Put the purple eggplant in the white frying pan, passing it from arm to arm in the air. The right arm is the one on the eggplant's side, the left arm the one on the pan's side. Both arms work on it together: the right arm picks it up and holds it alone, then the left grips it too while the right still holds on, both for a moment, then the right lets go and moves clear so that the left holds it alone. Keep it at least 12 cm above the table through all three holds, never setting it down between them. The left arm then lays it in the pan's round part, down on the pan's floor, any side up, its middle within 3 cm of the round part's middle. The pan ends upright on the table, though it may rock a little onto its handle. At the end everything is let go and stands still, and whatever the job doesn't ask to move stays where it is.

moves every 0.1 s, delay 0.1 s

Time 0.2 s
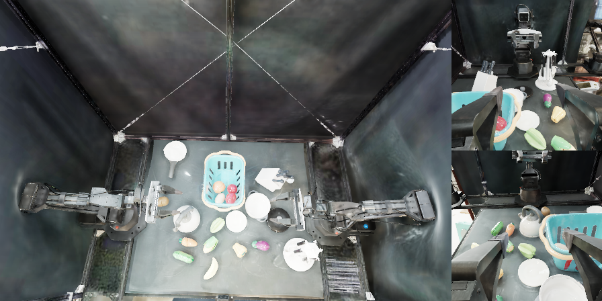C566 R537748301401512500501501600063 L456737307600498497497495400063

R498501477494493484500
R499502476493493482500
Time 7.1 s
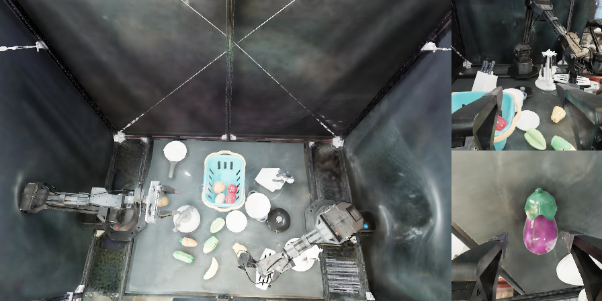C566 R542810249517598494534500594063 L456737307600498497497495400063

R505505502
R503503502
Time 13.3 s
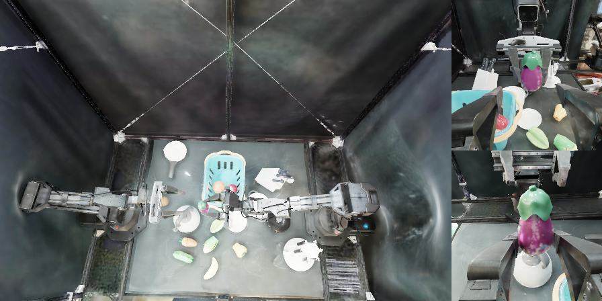C566 R474748305402520504504499600036 L462740307600501498498497400063

L532495494503501500500
L520494495
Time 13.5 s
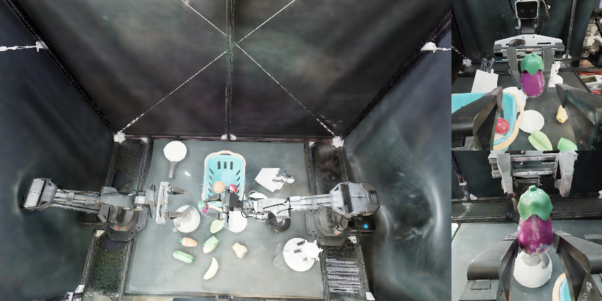C566 R474748305402520504504499600036 L468741306600503497497499400063

L517492496
L517491496501500498500
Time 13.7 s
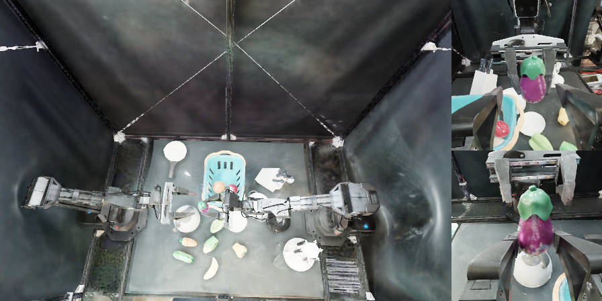C566 R474748305402520504504499600036 L470741306600503497497500400063

L517492496
L514491496
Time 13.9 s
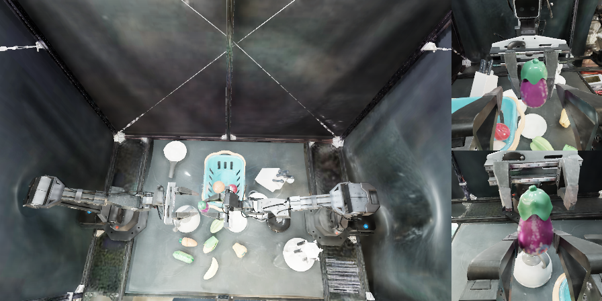C566 R474748305402520504504499600036 L473741306600504498498501400063

L512491496
L510491496
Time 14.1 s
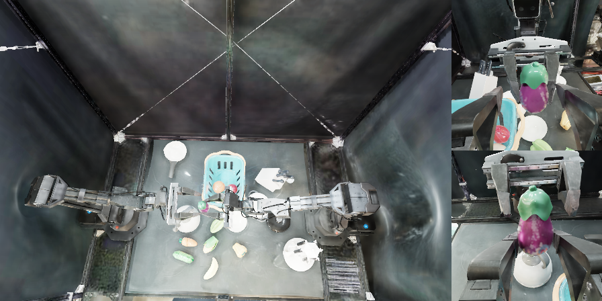C566 R474748305402520504504499600036 L475741306600504498498501400063

L510491496
L510490496501501498500
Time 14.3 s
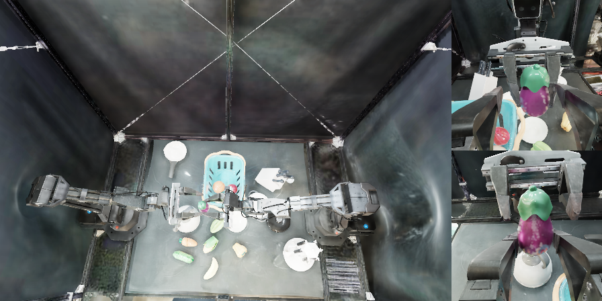C566 R474748305402520504504499600036 L477741306600504498498501400063

L509491496
L506490496
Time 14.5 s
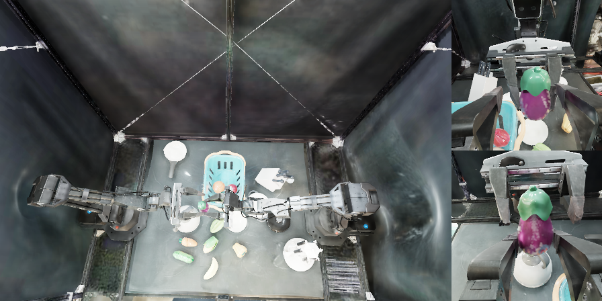C566 R474748305402520504504499600036 L478741306600504498498501400063

L503490496
L502490496
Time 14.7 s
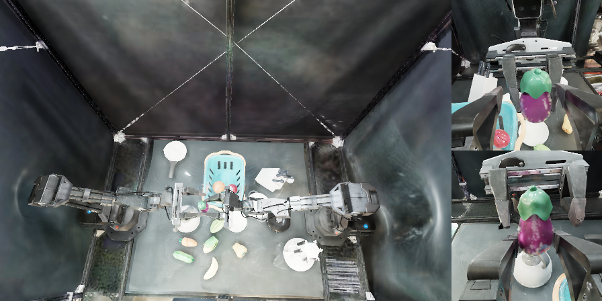C566 R474748305402520504504499600036 L479741306600504498498501400063

L502491496
L501491496
L501491496
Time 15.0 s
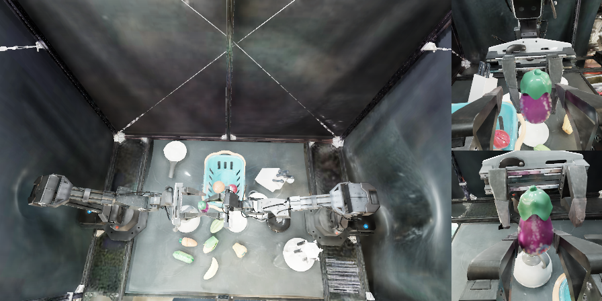C566 R474748305402520504504499600036 L479741306600504498498501400063

L501492497
L500495499
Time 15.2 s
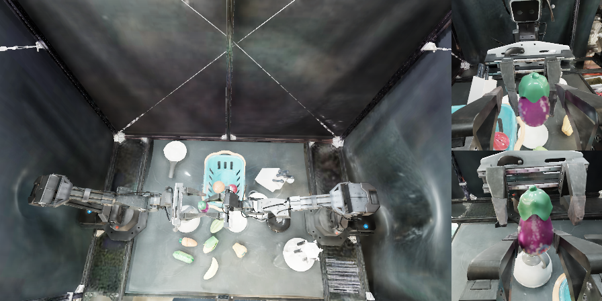C566 R474748305402520504504499600036 L479740305600503498498501400063

L500498500
L500498500
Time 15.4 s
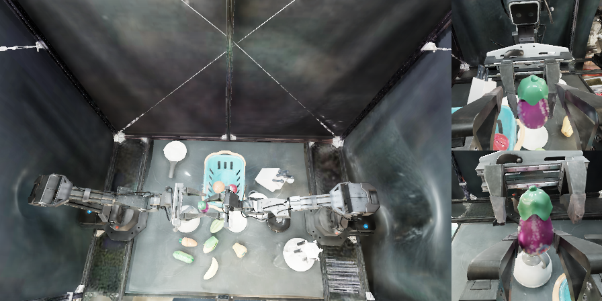C566 R474748305402520504504499600036 L479740305600503497497502400063

hold
hold
L500499501500500500460
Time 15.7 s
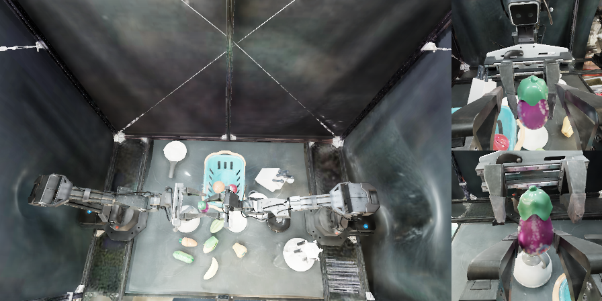C566 R474748305402520504504499600036 L479739305600502497497502400063

L500499501500500500460
L500500500500500500460
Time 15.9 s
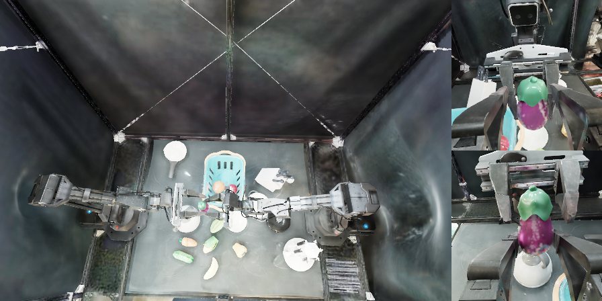C566 R474748305402519504504499600036 L479739305600502497497502400031

L500500500500500500470
L500500501499499500476
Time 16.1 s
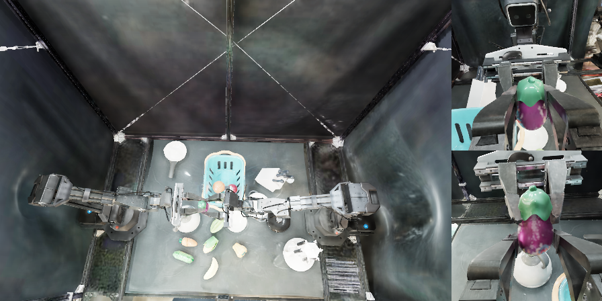C566 R474748305402519504504500600036 L479739305600502497497502400025

L500500500500500500477
L500501500500500500477
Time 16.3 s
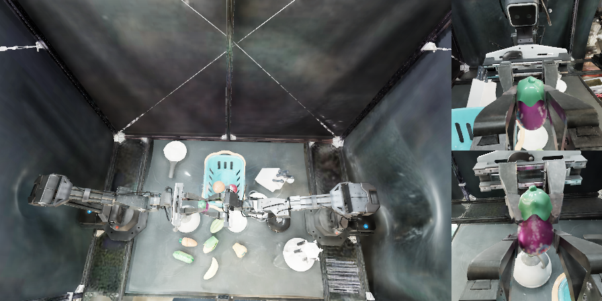C566 R474748305402519504504500600036 L479739305600502497497501400025

hold
hold
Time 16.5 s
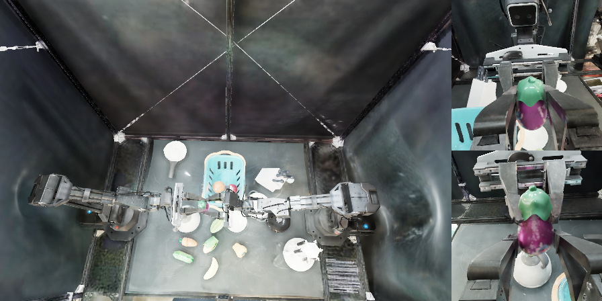C566 R474748305402519504504500600036 L479739305600502497497502400024

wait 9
R499501500500500500528
R499502500500500500528
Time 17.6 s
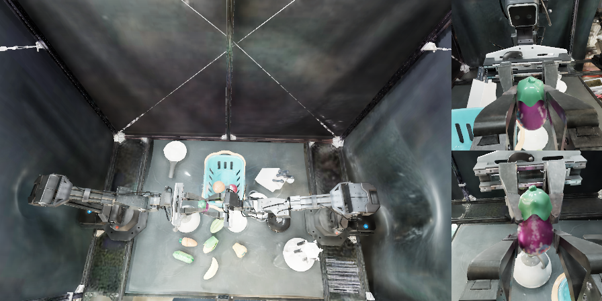C566 R474748305402519504504500600040 L479739305600502497497502400024

R500501500500500500523
R500501500500500500505
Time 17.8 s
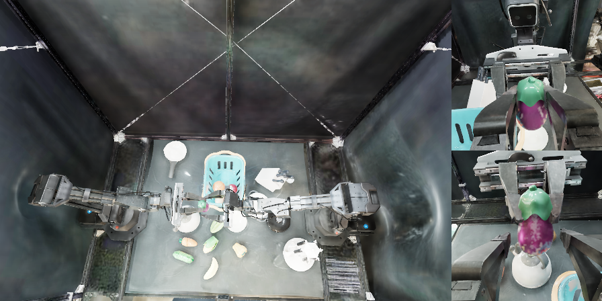C566 R474747305402519504504499600062 L479739305600502497497502400024

hold
hold
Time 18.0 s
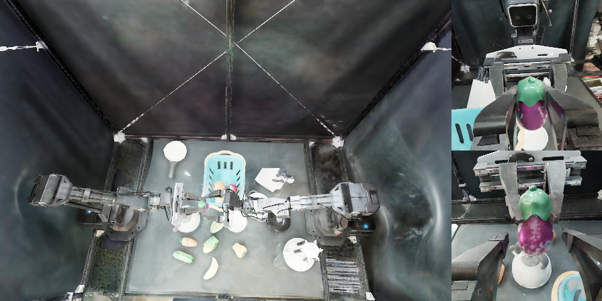C566 R474748305402519504504499600062 L479739305600502497497502400024

hold
R512500500
R525498499
R537496499
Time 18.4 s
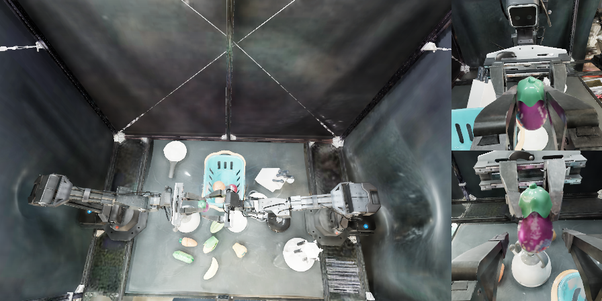C566 R477747305402519504504499600062 L479739305600502497497502400024

R542496499
R541498499
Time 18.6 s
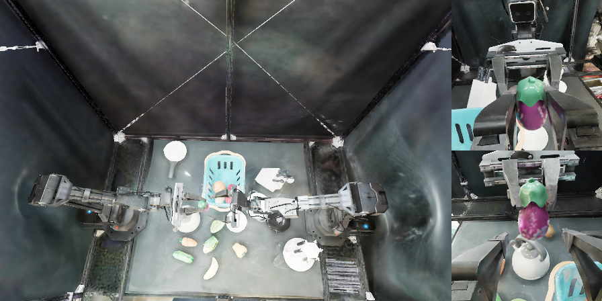C566 R484746305402519504504499600062 L479739305600502497497502400024

R541501498 L494503510503497503490
R542503498 L490507519507495506490
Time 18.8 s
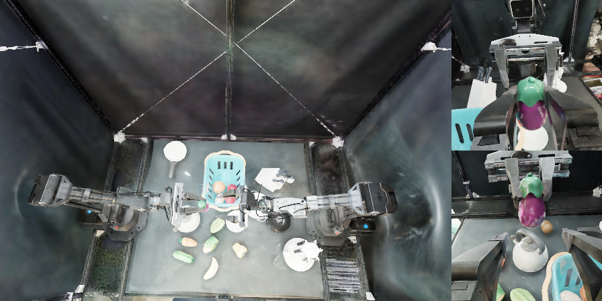C566 R491745305402518504504499600062 L479739305600503498498503400024

R541504498 L487507524508494506490
R541506498 L486508528509493507490
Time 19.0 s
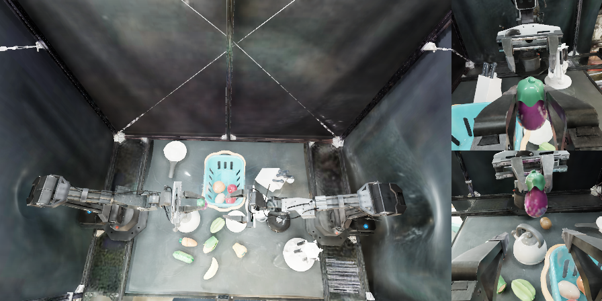C566 R498744304402518504504499600062 L477741310600507502501507400024

R542508498 L484510530510493509490
R540510497 L484509529510493509490
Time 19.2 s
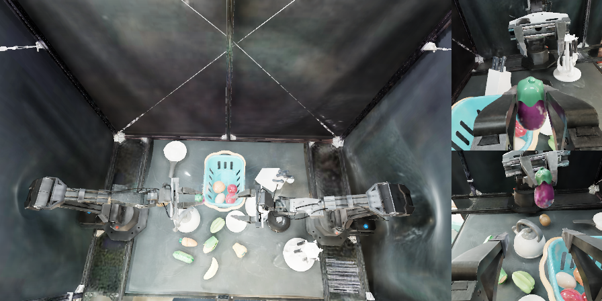C566 R505744304402517504504499600062 L474742314599512506505513401024

R536510498 L483511532511492511490
R533512498 L482513534512492513490
